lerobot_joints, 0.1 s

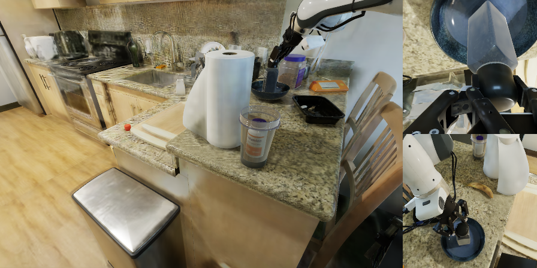R joints -33 40 22 -65 -3 132 -22, 820 -251 168, 51 2 -86, -5 100 -1, 45. Camera 261 574 377, 69 -49 -53, -59 -80 -2
{"j1.pos": -33.4, "j2.pos": 40.1, "j3.pos": 21.8, "j4.pos": -65.4, "j5.pos": -3.1, "j6.pos": 131.9, "j7.pos": -22.5, "grip.pos": 51}

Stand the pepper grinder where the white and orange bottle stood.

{"j1.pos": -33.0, "j2.pos": 39.7, "j3.pos": 21.8, "j4.pos": -62.3, "j5.pos": -3.1, "j6.pos": 127.8, "j7.pos": -22.2, "grip.pos": 6}
